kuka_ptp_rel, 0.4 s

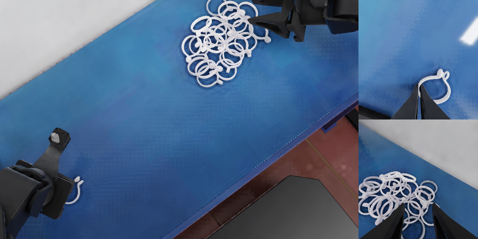R joints -15 38 29 -75 -33 26 11, 590 -232 69, 68 57 -47, 65 -76 3, 39. L joints 35 -39 -53 68 41 -38 -57, 549 258 14, 9 -19 -98, -87 -49 1, 3. Torso joints 40. Base. Camera 328 143 885, 21 -15 -97, -59 -80 0

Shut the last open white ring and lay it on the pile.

R: PTP_REL {A1 0.29, A2 0.00, A3 2.17, A4 -4.46, A5 5.63, A6 1.60, A7 -2.86}
R: GRIP(40.9)
L: PTP_REL {A1 0.00, A2 0.04, A3 0.00, A4 0.00, A5 -0.05, A6 0.00, A7 0.00}
L: GRIP(0.0)
